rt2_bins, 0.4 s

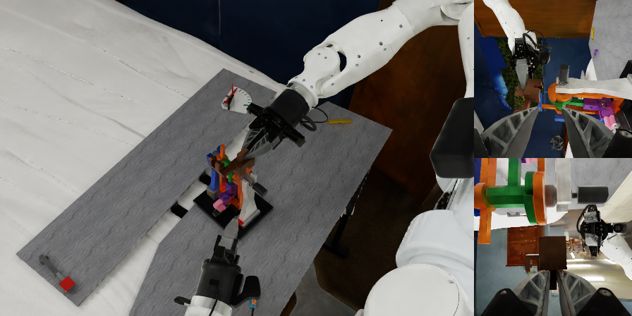R 396 -2 396, 17 94 -29, -98 18 1, 10. L 344 120 318, 34 -94 6, -1 -7 -100, 28. Camera 108 450 1038, 36 -52 -78, -82 -57 0

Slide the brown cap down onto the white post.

0 120 125 117 131 127 132 255 128 128 128 128 128 128 166
